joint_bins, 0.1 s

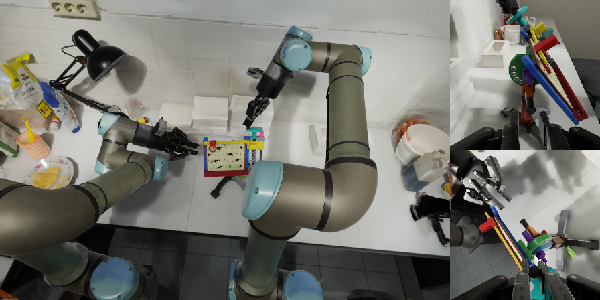R joints 83 -75 70 -58 -70 113, 498 -98 350, -38 40 -83, 71 -45 -54, 14. L joints 80 -86 129 -160 -146 -120, 444 93 241, 9 -86 -50, -100 -10 -1, 27. Camera -96 -38 1053, 56 2 -83, 6 -100 2

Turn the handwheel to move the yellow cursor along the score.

128 126 129 129 128 128 0 128 128 128 128 128 128 79
